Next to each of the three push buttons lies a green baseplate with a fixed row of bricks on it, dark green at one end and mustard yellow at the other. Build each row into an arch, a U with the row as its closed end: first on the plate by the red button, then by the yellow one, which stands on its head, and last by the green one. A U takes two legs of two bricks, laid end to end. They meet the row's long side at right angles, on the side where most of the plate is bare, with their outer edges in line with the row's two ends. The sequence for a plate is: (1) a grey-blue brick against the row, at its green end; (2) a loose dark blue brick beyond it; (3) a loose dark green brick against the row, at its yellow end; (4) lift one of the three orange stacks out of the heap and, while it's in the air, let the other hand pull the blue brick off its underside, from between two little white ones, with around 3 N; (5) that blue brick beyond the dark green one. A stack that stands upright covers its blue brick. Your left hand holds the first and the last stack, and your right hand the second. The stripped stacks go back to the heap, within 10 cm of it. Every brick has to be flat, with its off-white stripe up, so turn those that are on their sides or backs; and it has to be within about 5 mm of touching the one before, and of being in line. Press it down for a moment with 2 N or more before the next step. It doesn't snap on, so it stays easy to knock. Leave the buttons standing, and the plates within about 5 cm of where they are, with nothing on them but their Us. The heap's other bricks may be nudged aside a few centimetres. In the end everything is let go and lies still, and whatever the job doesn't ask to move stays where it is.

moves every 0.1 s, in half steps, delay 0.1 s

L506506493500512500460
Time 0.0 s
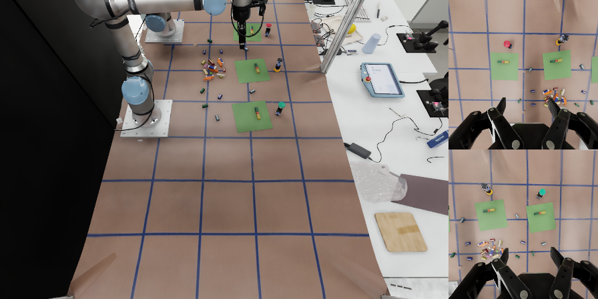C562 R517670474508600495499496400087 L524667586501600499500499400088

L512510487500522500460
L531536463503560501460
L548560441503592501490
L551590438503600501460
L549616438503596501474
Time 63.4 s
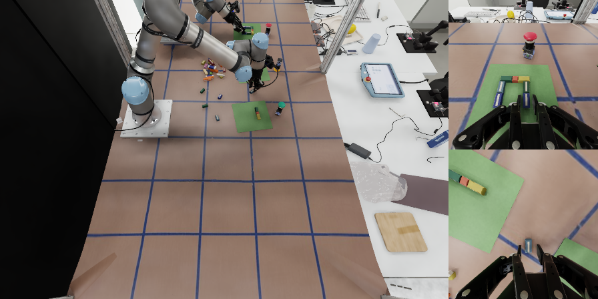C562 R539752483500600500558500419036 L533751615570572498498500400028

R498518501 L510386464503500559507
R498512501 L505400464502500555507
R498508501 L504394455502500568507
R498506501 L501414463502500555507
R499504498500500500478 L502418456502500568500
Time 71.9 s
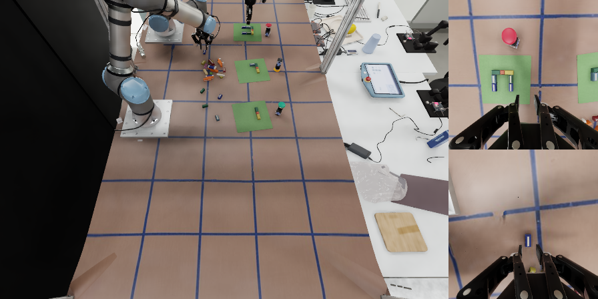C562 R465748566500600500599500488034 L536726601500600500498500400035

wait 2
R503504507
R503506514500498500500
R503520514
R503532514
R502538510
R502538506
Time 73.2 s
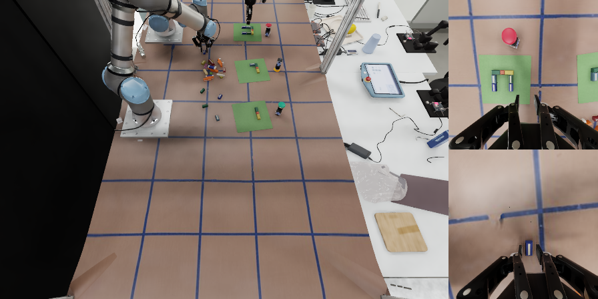C562 R465755568500600500599500489034 L536726601500600500498500400035

hold
R500490500500500500494
R502480499
R520448490500512500500
R540416482500522500500
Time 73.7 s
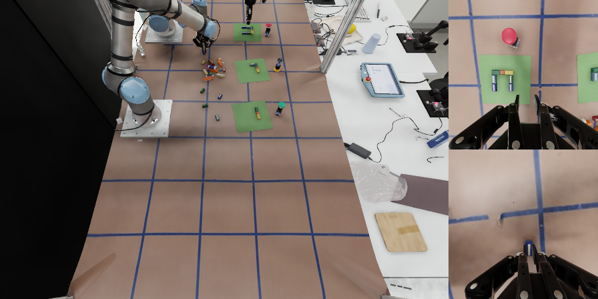C562 R465754567500600500599500489015 L536726601500600500498500400035

R588404462500548500500
R628402442500570500500
R666426423500592500500
R690448410500606500500
R704468402500616500500
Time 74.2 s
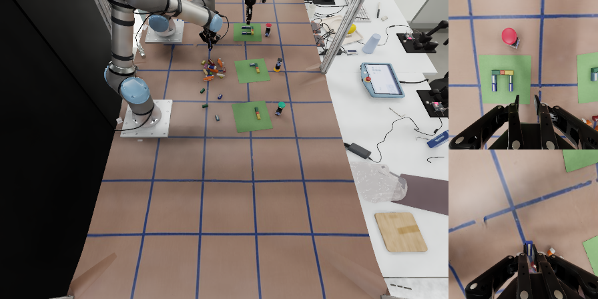C562 R479743561499600500593500463015 L536726601500600500498500400035

R713482397500620500500
R717498395500622500500
R719508394500624500500
R704532400500616500500
R690552408500606500500
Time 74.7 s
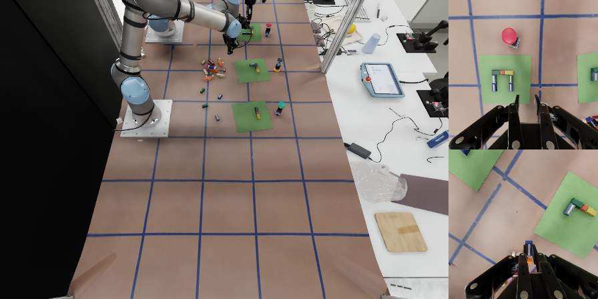C562 R513741545500600500549500413015 L536726601500600500498500400035

R645554427500582500500
R606552446500560500500
R566536466500536500500
R538522481500520500500
R522510490500510500500
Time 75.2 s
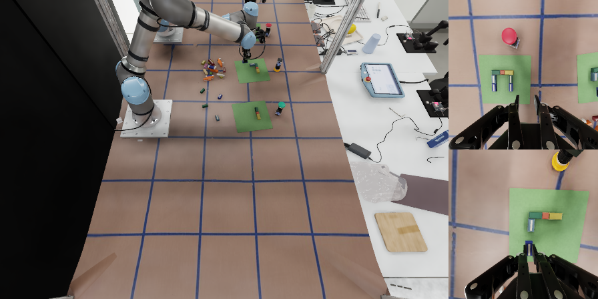C562 R530748537499600500517500401015 L536726601500600500498500400035

R511504496
R507500497
R504498499
hold
hold
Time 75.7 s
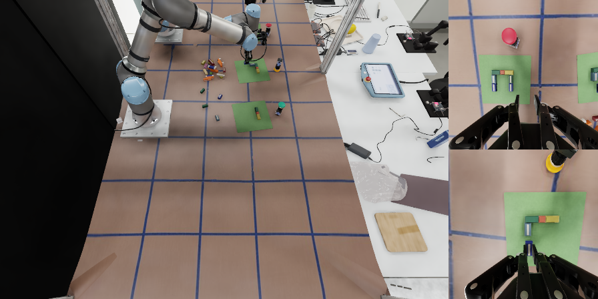C562 R533749536499600500513500401015 L536726601500600500498500400035

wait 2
R501504502
R501510502
R503520503
R506532504
R508532503
R510528503
R507520502
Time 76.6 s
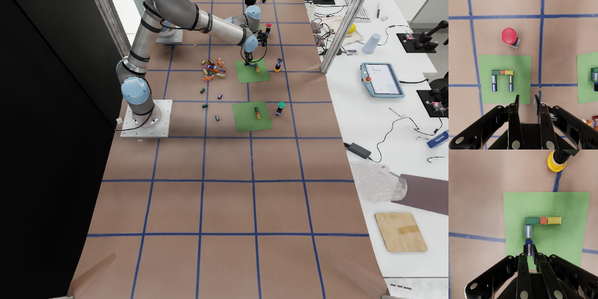C562 R533752536499600500514500401015 L536726601500600500498500400035

R505514502
R504512500
R502512499
R502512499
R500512500
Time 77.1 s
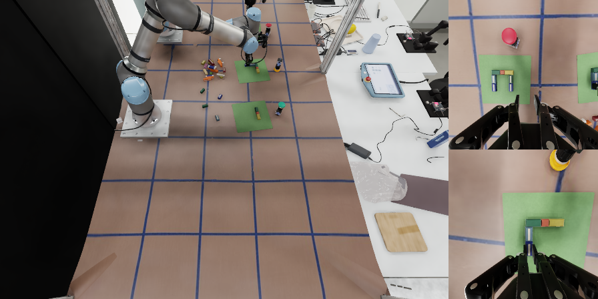C562 R534754536500600500514500401015 L536726601500600500498500400035

R499512498
R497510499
R497508499
R497508499
R497506499
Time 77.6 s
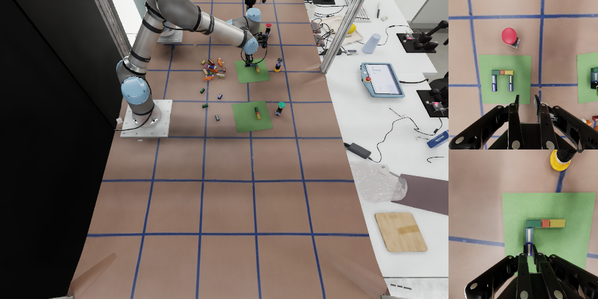C562 R534755536500600500514500401015 L536726601500600500498500400035

R497506499
R497506499
R497506499
R497506499
R497506499
R497506499
R497506499
R497506499
R497506499
R497506499
R497504499500500500512
R497504499500500500512
R497498499500500500512
R497492499500500500512
R490462491499492498500
